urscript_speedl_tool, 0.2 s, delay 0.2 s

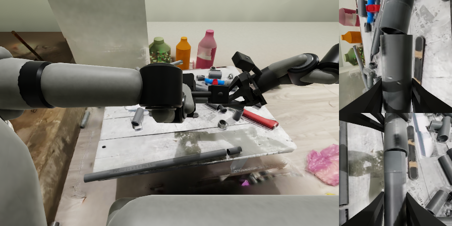R 165 327 366, -76 65 1, 1 0 100, 25. L 48 317 366, 25 68 69, 0 71 -71, 32. Base. Camera 440, 0 72 69, 100 0 0

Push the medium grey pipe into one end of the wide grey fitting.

speedl(in_tool([-0.008, -0.001, 0.019, 0.01, -0.06, -0.01]), a=5) # right
rq_move(255) # right
speedl(in_tool([-0.004, 0.001, 0.002, 0.00, 0.00, 0.00]), a=5) # left
rq_move(255) # left
set_base([0.000, 0.000, 0.00])
